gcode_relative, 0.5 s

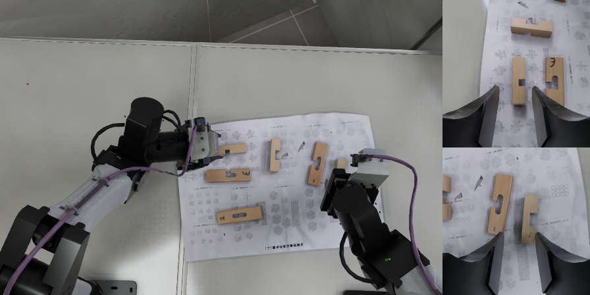R 246 -191 56, 74 4 -67, -3 -100 -9, 39. L 312 57 58, 15 -91 -39, -99 -14 -6, 40. Camera 146 42 1028, 17 1 -99, 4 -100 0

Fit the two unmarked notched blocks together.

T1 G91 G1 X0.1 Y0.1 Z-0.1 A0.2 B0.0 C0.0 S39.9
T2 G91 G1 X0.0 Y0.0 Z0.0 A0.0 B0.0 C0.0 S39.9
